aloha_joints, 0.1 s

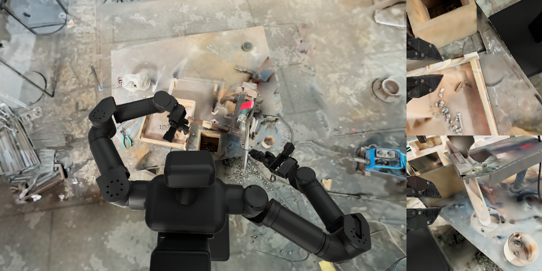R joints 100 -59 -68 -134 -142 27 -17, 253 -321 175, 42 45 -79, -50 -61 -61, 17. L joints -85 35 -99 -98 -26 -47 -68, 368 83 152, -1 -4 -100, 38 92 -4, 26. Camera 1 -44 1254, 30 1 -95, 6 -100 1
[-1.491, 0.616, -1.721, -1.710, -0.451, -0.821, -1.180, 0.24, 1.740, -1.030, -1.193, -2.331, -2.487, 0.463, -0.300, 0.16]

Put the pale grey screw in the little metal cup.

[-1.487, 0.606, -1.697, -1.619, -0.594, -1.055, -1.059, 0.24, 1.735, -0.972, -1.105, -2.418, -2.419, 0.405, -0.201, 0.16]
